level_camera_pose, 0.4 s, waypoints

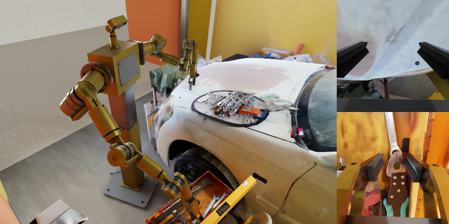R 161 1131 584, 29 96 -2, 64 -21 -74, 44. L 205 821 1564, -1 100 -3, -37 -3 -93, 91. Camera 787, 0 56 83, 100 0 0
R540783396529596498564479426044 L551705641499600497463497407091

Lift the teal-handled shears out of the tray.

R537782393527596496564479426046
